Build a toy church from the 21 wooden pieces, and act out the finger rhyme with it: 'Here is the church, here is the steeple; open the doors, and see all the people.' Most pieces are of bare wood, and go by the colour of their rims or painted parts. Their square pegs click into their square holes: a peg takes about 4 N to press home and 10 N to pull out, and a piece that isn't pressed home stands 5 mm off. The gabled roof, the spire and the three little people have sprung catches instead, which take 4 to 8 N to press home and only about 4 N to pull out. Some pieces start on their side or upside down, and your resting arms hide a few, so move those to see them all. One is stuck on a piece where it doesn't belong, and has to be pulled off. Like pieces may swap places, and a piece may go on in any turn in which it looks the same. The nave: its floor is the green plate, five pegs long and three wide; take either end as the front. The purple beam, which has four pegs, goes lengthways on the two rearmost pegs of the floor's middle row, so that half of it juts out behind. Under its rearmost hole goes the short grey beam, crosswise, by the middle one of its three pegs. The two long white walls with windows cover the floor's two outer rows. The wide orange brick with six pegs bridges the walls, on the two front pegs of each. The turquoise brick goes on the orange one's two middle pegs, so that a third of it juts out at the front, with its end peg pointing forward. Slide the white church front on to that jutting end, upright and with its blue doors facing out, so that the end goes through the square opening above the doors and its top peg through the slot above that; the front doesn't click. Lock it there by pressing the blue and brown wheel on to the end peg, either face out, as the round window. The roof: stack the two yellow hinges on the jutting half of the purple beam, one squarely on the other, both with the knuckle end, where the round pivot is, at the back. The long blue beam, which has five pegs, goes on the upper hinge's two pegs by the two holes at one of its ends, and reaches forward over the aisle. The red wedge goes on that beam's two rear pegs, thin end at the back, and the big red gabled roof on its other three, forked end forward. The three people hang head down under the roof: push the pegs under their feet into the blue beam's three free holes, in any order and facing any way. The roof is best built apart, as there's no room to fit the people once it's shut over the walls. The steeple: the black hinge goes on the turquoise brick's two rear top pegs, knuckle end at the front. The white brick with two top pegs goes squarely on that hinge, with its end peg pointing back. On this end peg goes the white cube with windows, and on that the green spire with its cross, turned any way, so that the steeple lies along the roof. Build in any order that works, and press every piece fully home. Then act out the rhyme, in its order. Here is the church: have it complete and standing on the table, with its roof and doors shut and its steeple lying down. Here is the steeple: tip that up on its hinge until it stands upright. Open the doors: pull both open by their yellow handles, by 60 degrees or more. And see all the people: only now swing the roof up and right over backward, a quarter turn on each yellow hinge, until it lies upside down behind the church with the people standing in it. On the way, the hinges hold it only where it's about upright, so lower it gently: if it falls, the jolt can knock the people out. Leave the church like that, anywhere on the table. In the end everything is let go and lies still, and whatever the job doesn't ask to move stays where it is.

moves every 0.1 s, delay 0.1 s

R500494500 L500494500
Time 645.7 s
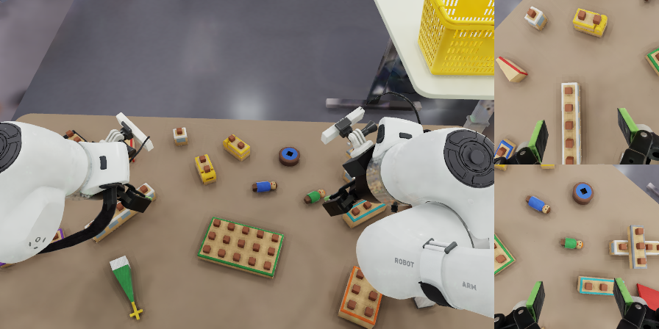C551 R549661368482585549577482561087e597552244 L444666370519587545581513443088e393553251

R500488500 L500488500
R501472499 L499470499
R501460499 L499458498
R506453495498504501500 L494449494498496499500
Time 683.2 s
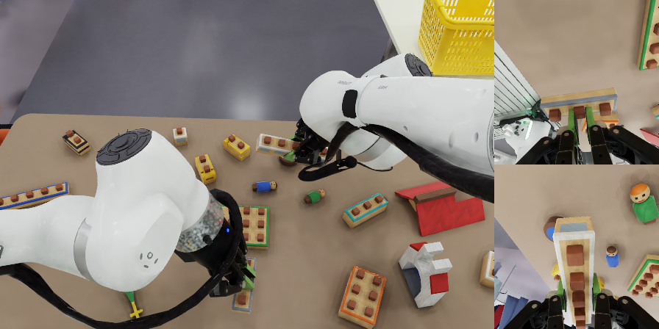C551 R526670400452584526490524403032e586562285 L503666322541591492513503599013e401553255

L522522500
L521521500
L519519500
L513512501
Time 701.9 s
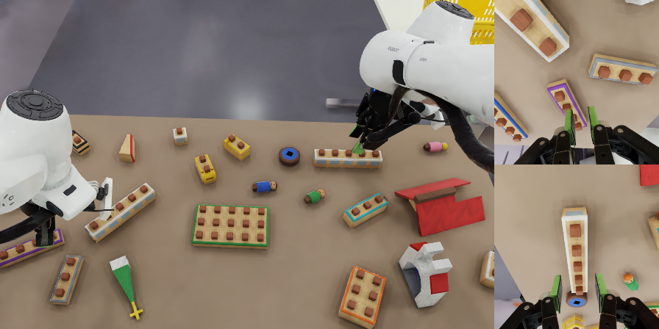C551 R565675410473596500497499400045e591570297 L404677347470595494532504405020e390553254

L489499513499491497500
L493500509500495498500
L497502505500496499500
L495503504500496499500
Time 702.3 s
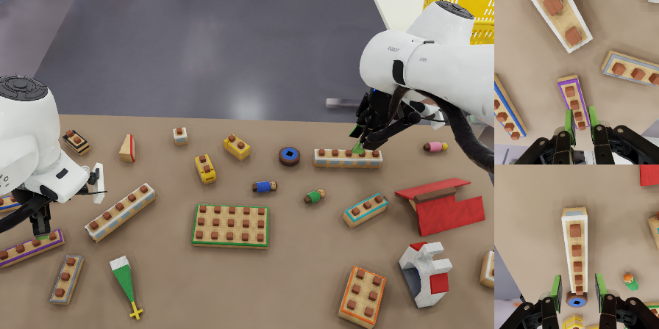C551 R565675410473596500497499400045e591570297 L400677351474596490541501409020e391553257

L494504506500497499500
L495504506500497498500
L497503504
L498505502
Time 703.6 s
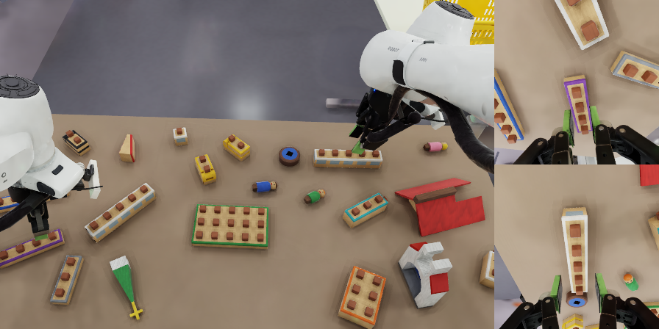C551 R565675410473596500497499400045e591570297 L398679353477597488546500411029e391553260

L493513499500499500518
L492518499500499500509
L495516499
L497512499
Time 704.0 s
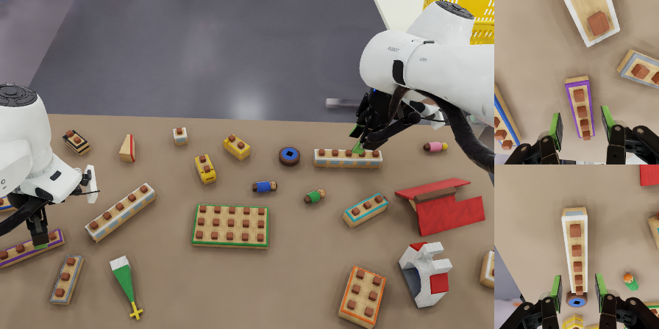C551 R565675410473596500497499400045e591570297 L396684352477597488547500412052e392553263

L497510499
L497508499
L498507500
L498506500
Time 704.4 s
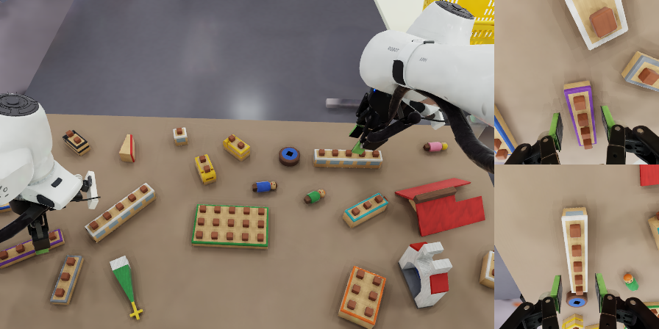C551 R565675410473596500497499400045e591570297 L395688352477597488547500412052e392554265

L498507500
L498508499
L499505499
L499502500
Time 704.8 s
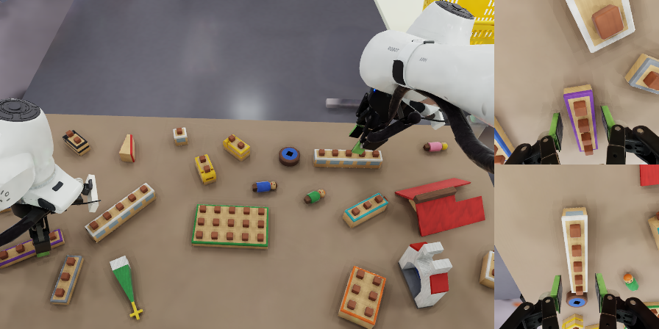C551 R565675410473596500497499400045e591570297 L394690351477597488547500412052e393554266

hold
hold
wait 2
L499500500501500500460
L499500500500500500460
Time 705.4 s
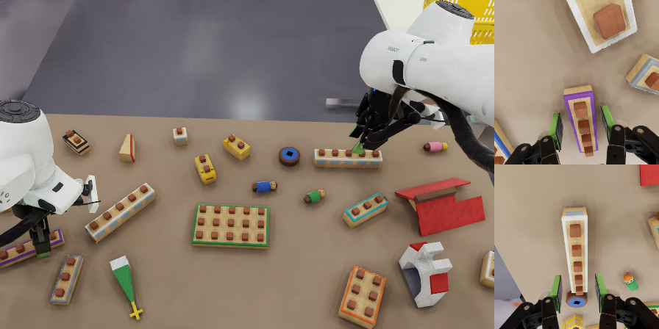C551 R565675410473596500497499400045e591570297 L394691351477597488547500412052e393554267

L500500499500500500460
L500500500500500500462
L501500500500500500469
L501499500500500500469
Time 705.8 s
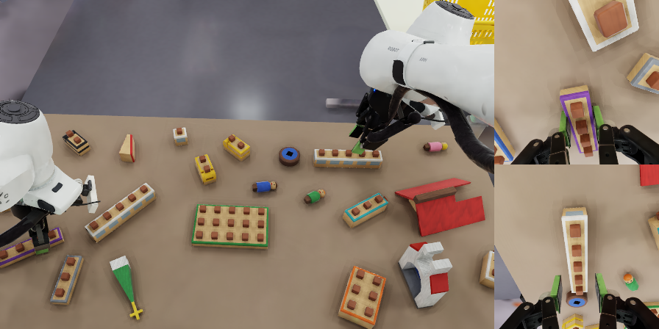C551 R565675410473596500497499400045e591570297 L394691351477597488547500412031e393554266

L501495500500500500469
L500491500
L502484497500502499490
L504479494500505499490
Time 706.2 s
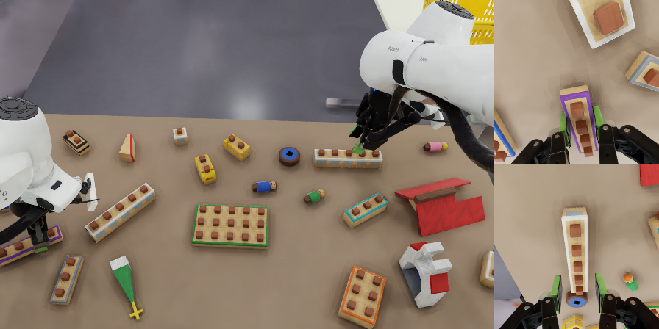C551 R565675410473596500497499400045e591570297 L394689352477597489546501411031e392554264

L509480487500509499490
L512484481500513500490
L515490478500516500490
L515491478500516500490
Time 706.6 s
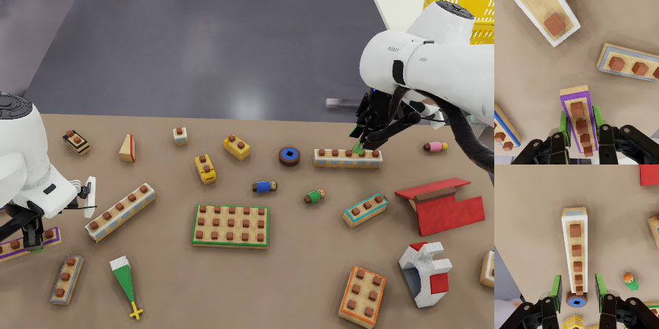C551 R565675410473596500497499400045e591570297 L397682348477597491535500406031e390553255

L515491478500516500490
L513492479500516501490
L508495486500510501490
L506498489500508501490
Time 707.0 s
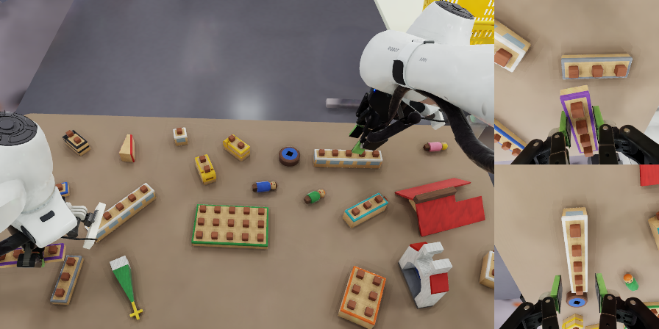C551 R565675410473596500497499400045e591570297 L403678339475597497512500401031e385554243

L507500490500509501490
L509500488500508500490
L505503492500505500490
L501506497
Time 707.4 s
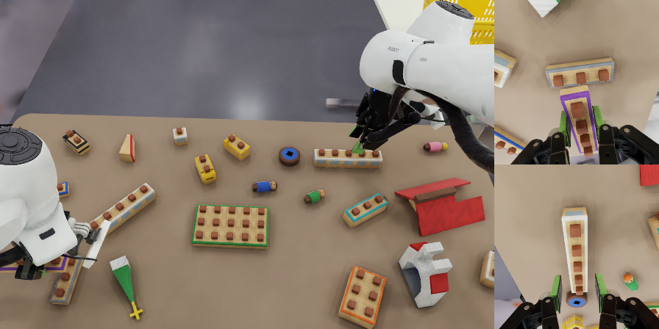C551 R565675410473596500497499400045e591570297 L406677334474597501499500400031e383555238

L502508499500502500490
L502508499
L501505499
L501506500
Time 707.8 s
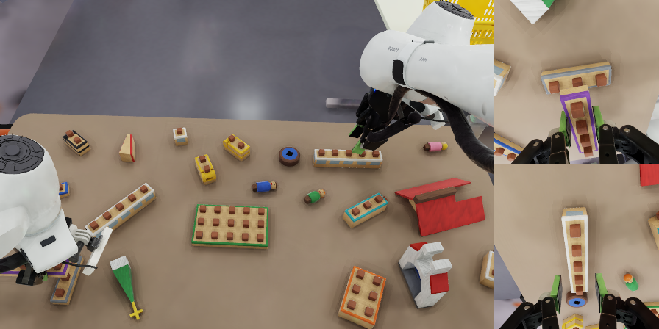C551 R565675410473596500497499400045e591570297 L407680333474597501497500400031e383555238

L500506501
L500506501
L500503501
hold
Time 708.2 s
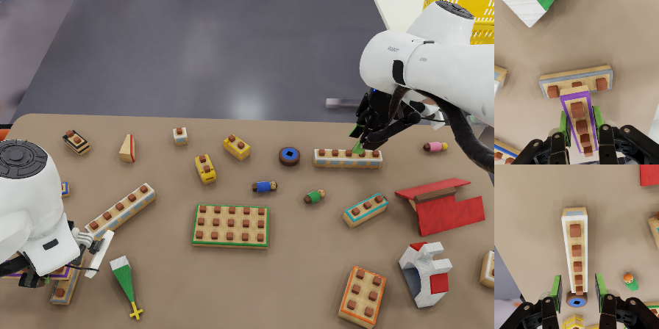C551 R565675410473596500497499400045e591570297 L407682333474597501497500400031e384554239

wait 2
L499502500500502500490
L499503499500503501490
L500505498
L501505499
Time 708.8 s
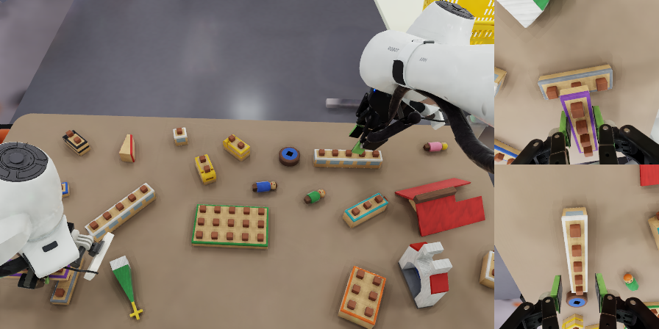C551 R565675410473596500497499400045e591570297 L407683332473596502494500400031e384554239

L501505500
L500505500
L500505500
L500506500
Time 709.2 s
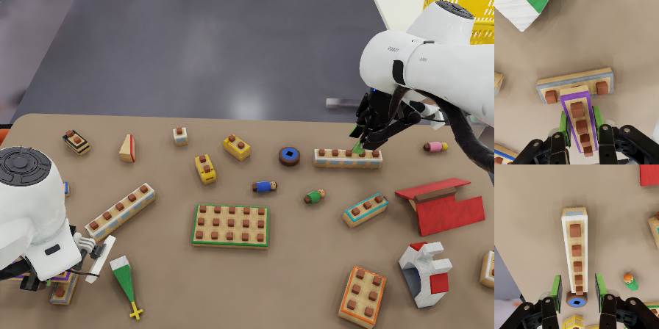C551 R565675410473596500497499400045e591570297 L407684332473596502494500400031e385554241

L500505500
L500503500
hold
hold
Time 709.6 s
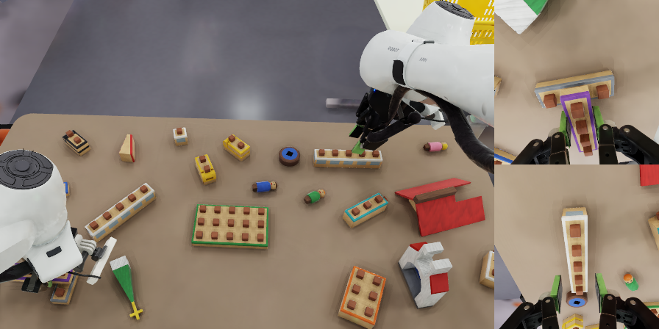C551 R565675410473596500497499400045e591570297 L407686332473596502494500400031e385554242

L500503500
L499505501
L499506501
L500505500500500501490
L500503500
hold
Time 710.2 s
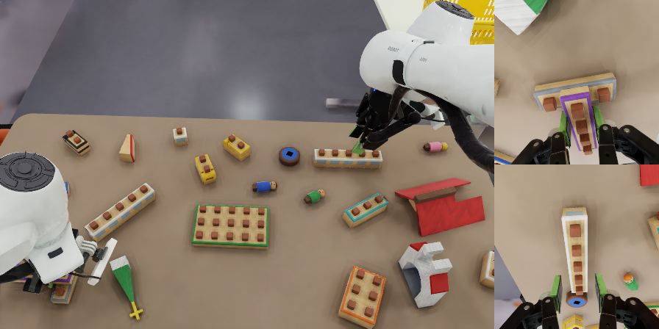C551 R565675410473596500497499400045e591570297 L407687333473596502494501400031e386554243

L500500499
L500499499
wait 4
R500500500500500499506 L500494500
R500499500500500497506 L500489500
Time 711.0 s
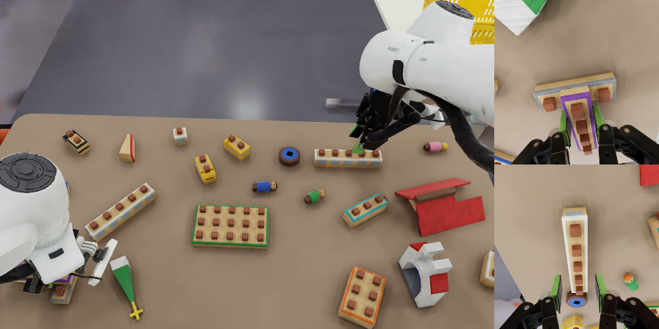C551 R565675410473596500497499400046e590570297 L407687333472596502494500400031e386554243

R499498500500500493505 L502482501500497500490
R498497500500500489500 L505479501501494499490
R498498499500500488500 L510482504503489498490
R499499500500500488500 L512487505504485497490
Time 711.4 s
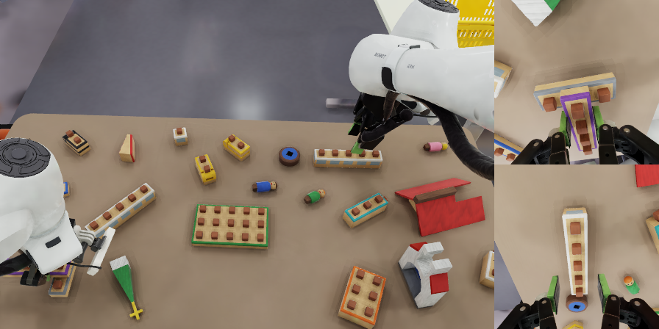C551 R564674410483599500497500400052e588570297 L408680333474596502501502400031e384554239

R501501500500500490500 L513493506504483497490
R501501501500500492500 L513493507504482497490
R501502500500500495500 L513494508504482497490
R502503501500500496500 L513494507503482496490
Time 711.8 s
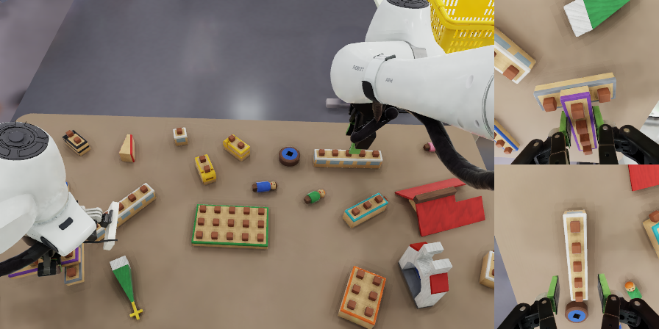C551 R563675410495600500497500400052e585571297 L413676336478598502526508404031e385555238

R501503500500500497500 L513494507503482496490
R500503500500500497500 L513494508503481496490
L514494508503481497490
R502502501 L514495508503482497490
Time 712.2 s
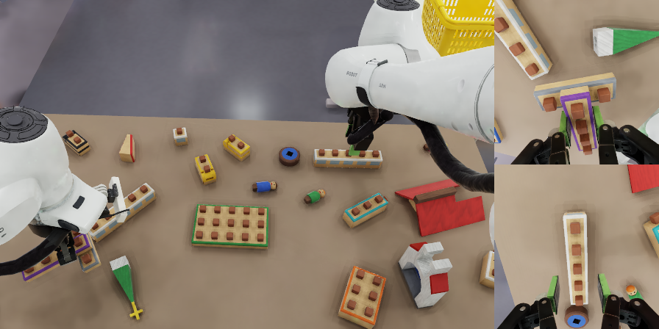C551 R563676410499600500497500400052e584571297 L419673339484599501552510415031e386554240

R502501501 L514496508502482497490
L514498508502481496490
R500500500 L513500509502481496490
R500501500 L513501509502481497490
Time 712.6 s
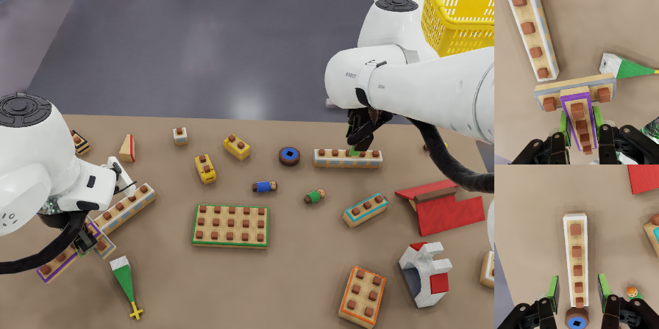C551 R563676410500600500497500400052e584571298 L423671341488599501571509430031e388554241

L514501508502481497490
L514501508502482497490
L514501508501482496490
L513501508501481496490
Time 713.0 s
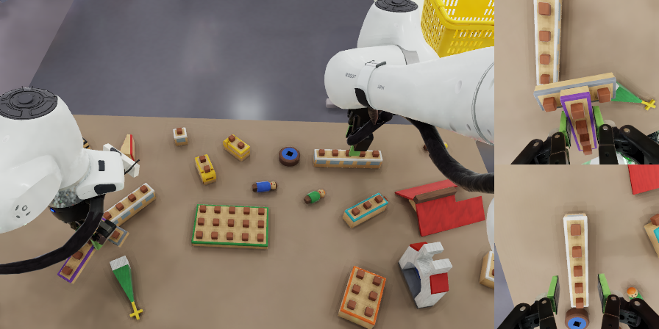C551 R563676410500600500497500400052e584572298 L430671344493600501589506456031e391553245

L514501509501481497490
L514501509501481497490
R500501500 L514501509500481496490
L513501509500481496490
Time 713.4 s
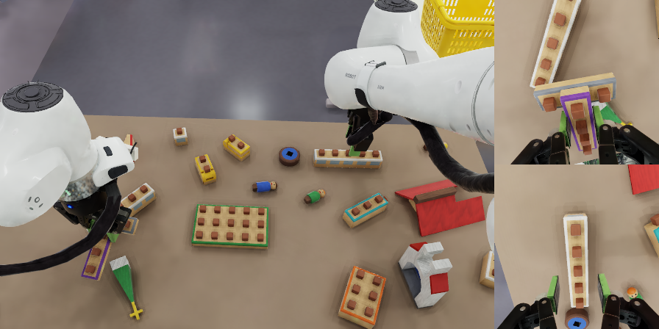C551 R563677410500600500497500400052e584572298 L435671347499600500598501483031e393553248

L513501508500481497490
L515501508500482497490
L514501509499482496490
L513502509499481496490
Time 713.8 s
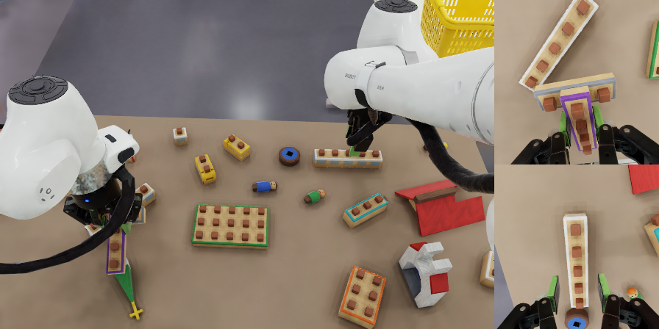C551 R563677410500600500497500400052e584572298 L441671350504600500599496510031e395553251

L513501509499481497490
L514501508499481497490
L514501509498481496490
L513501509498481496490
